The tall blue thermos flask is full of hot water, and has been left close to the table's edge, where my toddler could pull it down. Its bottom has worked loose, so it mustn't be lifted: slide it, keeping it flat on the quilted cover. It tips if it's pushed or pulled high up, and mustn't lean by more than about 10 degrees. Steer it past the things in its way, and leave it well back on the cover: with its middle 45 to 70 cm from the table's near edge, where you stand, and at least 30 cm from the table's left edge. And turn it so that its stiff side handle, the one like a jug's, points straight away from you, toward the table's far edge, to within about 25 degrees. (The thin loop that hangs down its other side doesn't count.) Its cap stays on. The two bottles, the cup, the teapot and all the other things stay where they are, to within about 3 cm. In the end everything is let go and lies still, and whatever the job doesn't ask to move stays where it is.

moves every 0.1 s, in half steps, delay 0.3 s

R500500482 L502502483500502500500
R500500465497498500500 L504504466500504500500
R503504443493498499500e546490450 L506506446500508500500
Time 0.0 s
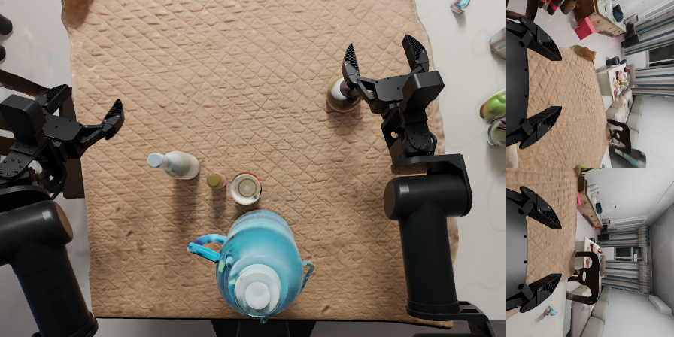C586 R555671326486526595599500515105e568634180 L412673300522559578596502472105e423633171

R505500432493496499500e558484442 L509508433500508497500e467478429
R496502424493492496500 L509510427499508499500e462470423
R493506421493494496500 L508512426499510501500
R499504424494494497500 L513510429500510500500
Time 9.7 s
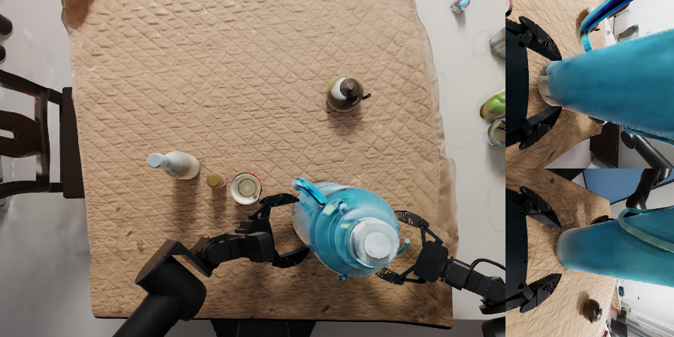C586 R558701220420547537542500591105e603608147 L524699227586548516519499402106e420630157

L505492507
L505492507
L505492507
R489508498500502500500 L494486503
R479518497500508500500 L483482498
R470524497499510501500 L463478488
R467526497499510501500 L448478480
R472518504500506500500 L445474477500500503500
R475510507 L446472476
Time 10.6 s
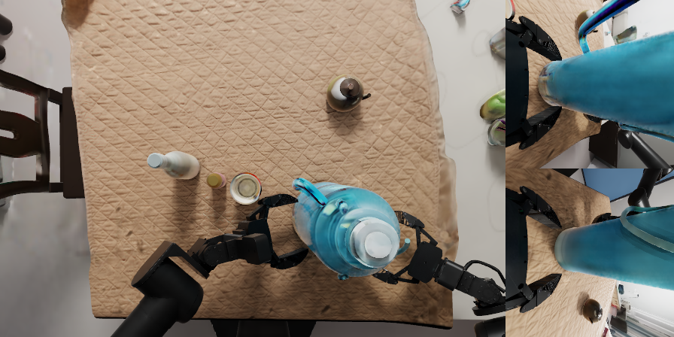C586 R554703220421547541546500589105e601610146 L521696226587547517519500402106e417628155

R481502512 L449470476500500503500
R481498512 L448472474499498504500
R485498511 L449468476499498504500
R488498508 L451468474499500504500
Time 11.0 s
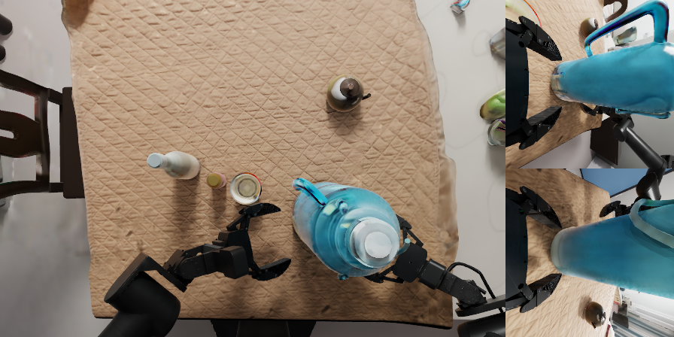C586 R549706221423547543548500588105e598612145 L511691221586549517519500402106e408622150

R489498506500502500500 L455470478499500504500
R490498508 L458472478500498506500
R489496509500504500500 L477484487
R488494516 L493494496
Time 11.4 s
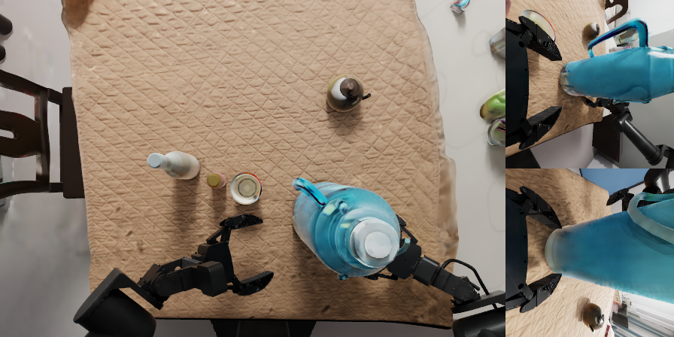C586 R547706223423547543549500587105e598612145 L501685215584552516519500402106e400614145

R484492523501506501500 L497498503
R482490529503508500500 L499498504
R476486538503512500500 L497498503
R475484542501512501500 L497498503
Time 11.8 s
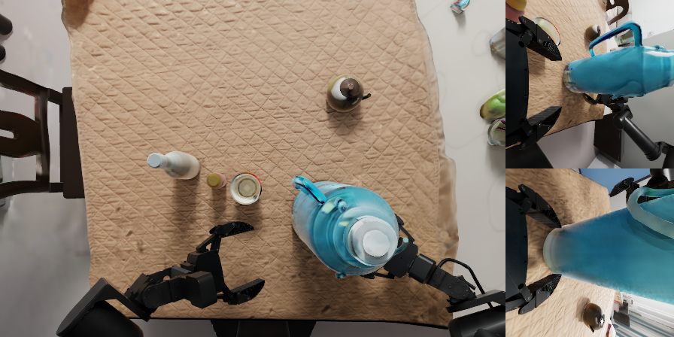C586 R545706224424548544550501586107e597612144 L498683213583553516519500402106e397611143

R474482547501512501500
R476482551504514501500
R476480551504514501500
R476480551504514501500
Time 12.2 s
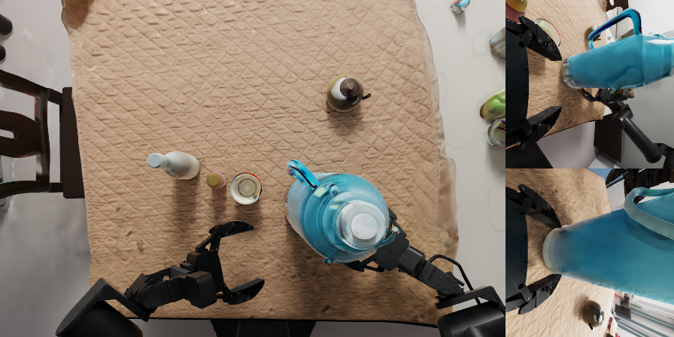C586 R540705230428548549557501582107e595613143 L498683213583553517520500402106e397610143

R476480554504514501500
R476480551503514500500
R477480552503512500500
R477480552504512501500
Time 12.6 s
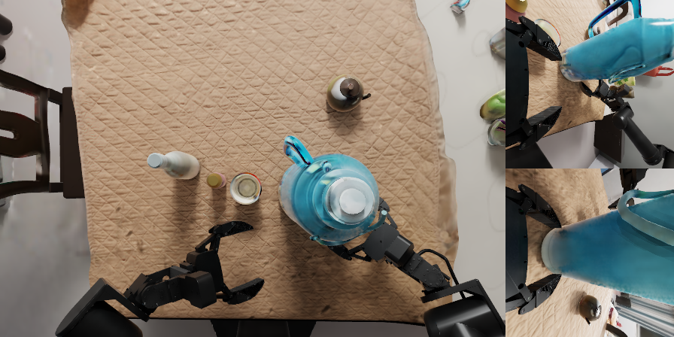C586 R535703238433548556565501576107e591615142 L498683214583553517520500402106e397610143

R477480552504514501500
R477480552504514501500
R477480552504514501500
R477480552503514500500
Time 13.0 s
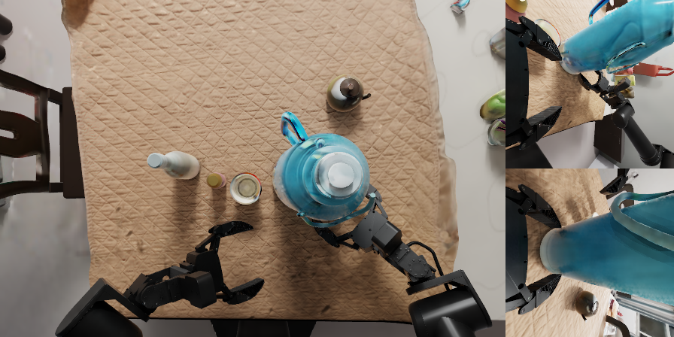C586 R532702245437548561570501571107e588617142 L498683214583553517520500402106e397610143

R477480552503514500500
R479478553504514501500
R477478552504516501500
R477478552504516501500
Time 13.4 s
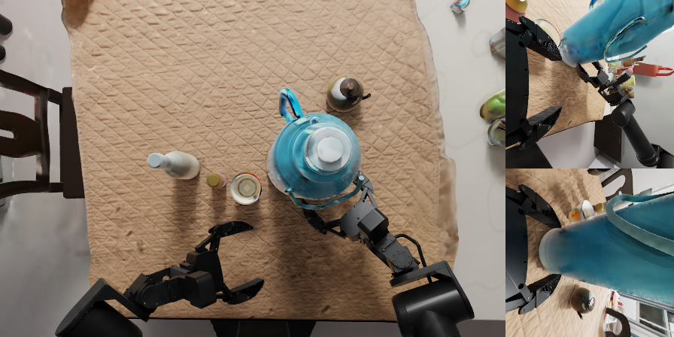C586 R527700254444548567577501564107e583620143 L498683214583553517520500402106e397610143

R477478552504514501500
R477478552503514500500e488516525
R477478552503514500500e491516527
R476478554504514501500
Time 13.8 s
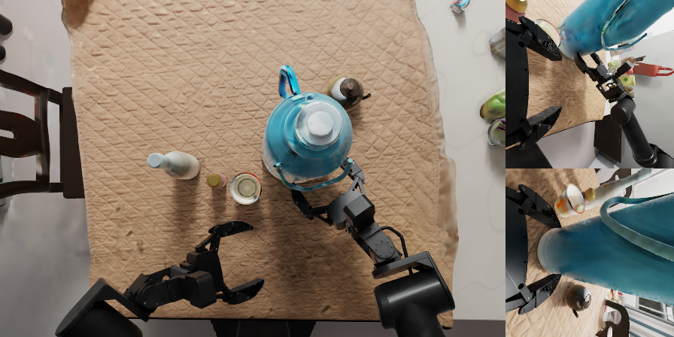C586 R523698263452548573584500555107e576624145 L498683214583553517520500402106e397610143

R474478552504516501500
R476480551503514500500e485516532
R480482544503512500500e499514534
R482482538503510500500
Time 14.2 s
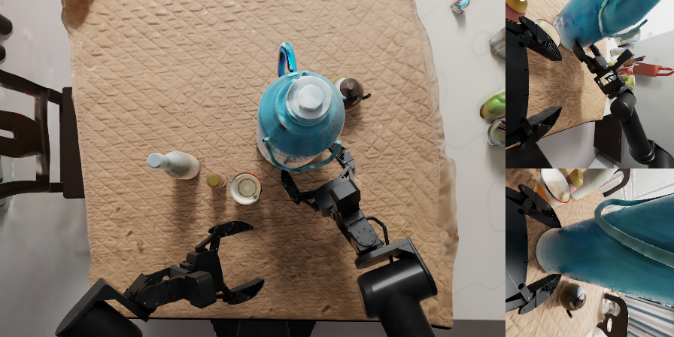C586 R518696272460548578589500545107e572627149 L498683214583553517520500402106e397610143

R484486529501508501500
R488486525501506501500e505506524
R499484504e526498513
R506484487
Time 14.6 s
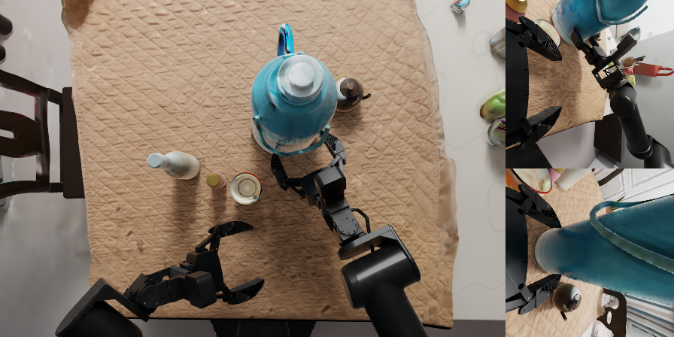C586 R515695278466548581592500538107e571630154 L498683214583553517520500402106e397610143

R515478465
R520480451497500497500
R518486465e531482477
R516484474496500499500e530484484
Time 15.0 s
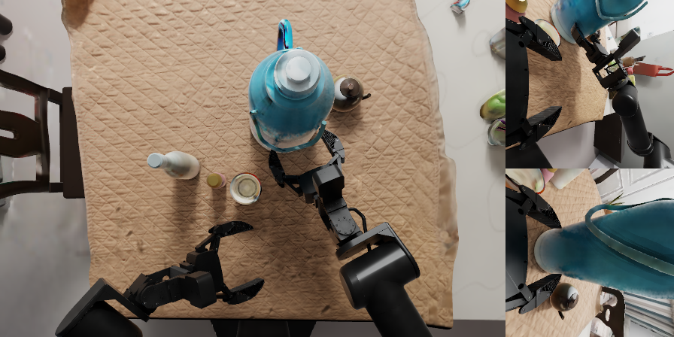C586 R515692277467547582593500537106e573629154 L498683214583553517520500402106e397610143

R511480473494500497500
R513478474
R512482481
R512488484497500497500
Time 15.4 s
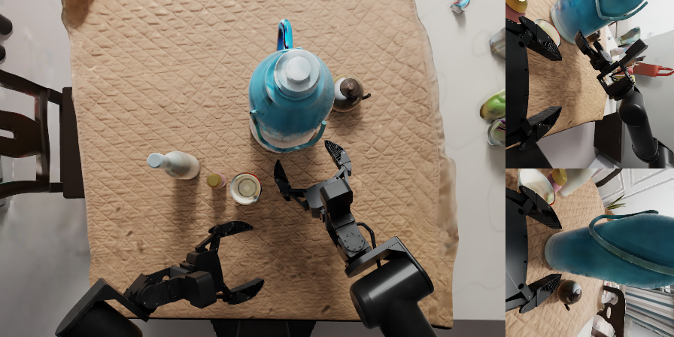C586 R517689270467550580593500537106e578626149 L498683214583553517520500402106e397610143

R511488488
R508486491497500497500
R509490490
R508488491497502497500
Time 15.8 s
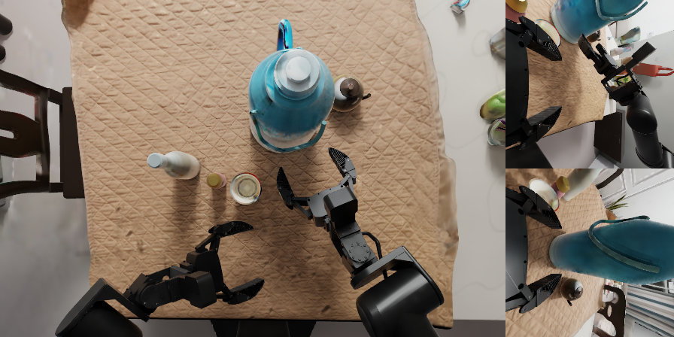C586 R519685266468551579593500537106e581623146 L498683214583553517520500402106e397610143

R509490490
R507490493
R507498495
R506500500
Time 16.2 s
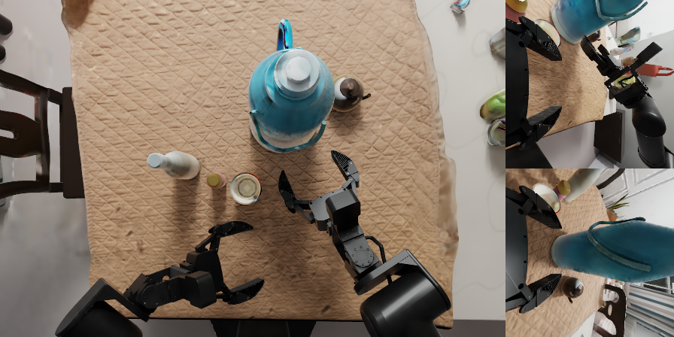C586 R519683264469553579593500537106e582622144 L498683214583553517520500402106e397610143

R506500500
R506500500
R503500500
hold
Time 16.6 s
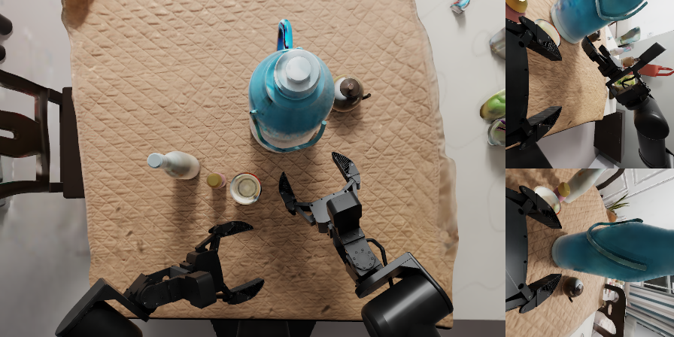C586 R520682264469554578593500537106e582621144 L498683214583553517520500402106e397610143

hold
hold
hold
hold
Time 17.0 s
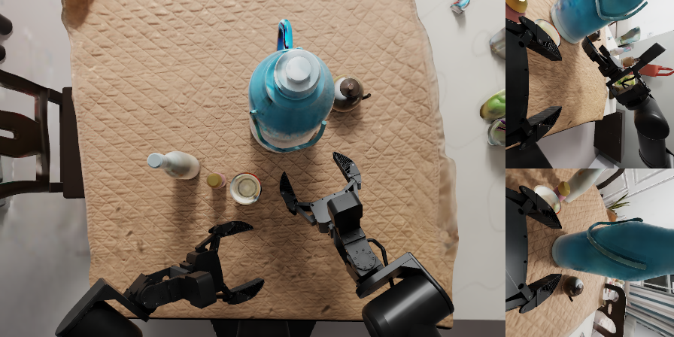C586 R520682264469554579593500537106e582621144 L498683214583553517520500402106e397610143

hold
hold
hold
hold
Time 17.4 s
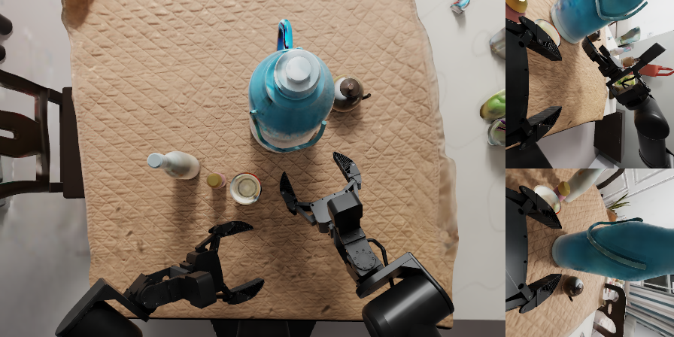C586 R520682264469554578593500537106e582621144 L498683214583553517520500402106e397610143

hold
hold
hold
hold
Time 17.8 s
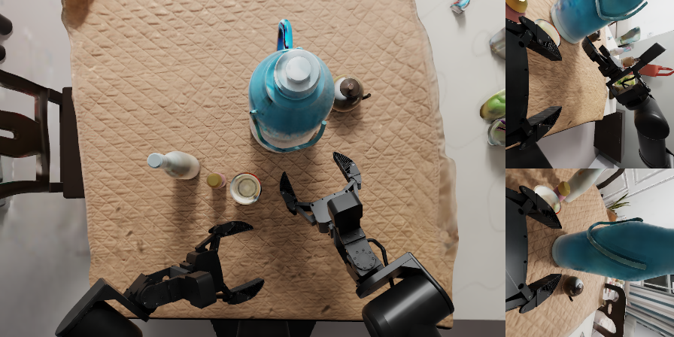C586 R520682264469554578593500537106e582621144 L498683214583553517520500402106e397610143

done
